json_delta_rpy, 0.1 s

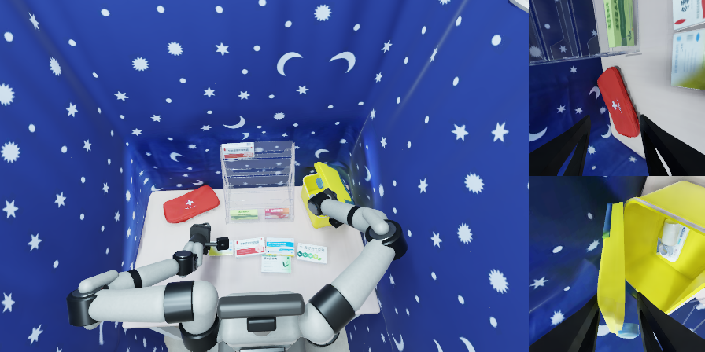R 473 -303 234, 58 -56 -59, -15 64 -75, 37. L 361 196 211, 72 -16 -68, -67 10 -74, 50. Camera -122 0 1321, 55 -3 -84, -5 -100 0

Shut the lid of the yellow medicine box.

{"right": {"position": {"x": -1.3, "y": 5.6, "z": -10.7}, "rotation": {"roll": -1.0, "pitch": 0.0, "yaw": 0.1}, "grip": 0.50}, "left": {"grip": 0.55}}
